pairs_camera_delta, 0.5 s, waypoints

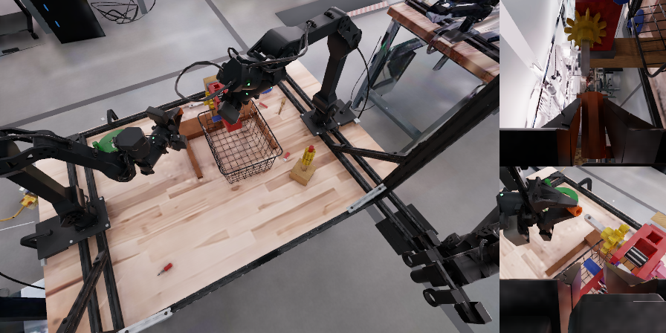R -78 -183 684, -67 15 73, 31 -84 45, 20. L -225 -167 739, 38 -82 43, -1 46 89, 20. Camera 774, 1 -50 -87

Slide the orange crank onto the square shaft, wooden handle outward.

R: position x=+0 y=+0 z=+0 rotation rx=+0.5 ry=-0.1 rz=+0.1 grip=-1 | L: position x=+11 y=-6 z=-4 rotation rx=+3.7 ry=-3.4 rz=+0.4 grip=-20
